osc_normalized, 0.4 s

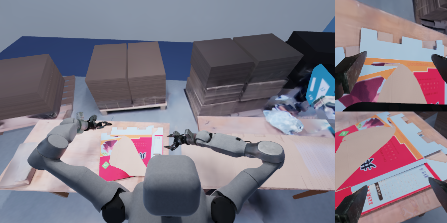R 443 27 147, 19 79 -58, 97 -23 0, 87. L 554 486 153, 51 -42 -75, 3 -86 50, 88. Camera -88 15 1165, 63 1 -78, 4 -100 2

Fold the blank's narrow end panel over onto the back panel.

done
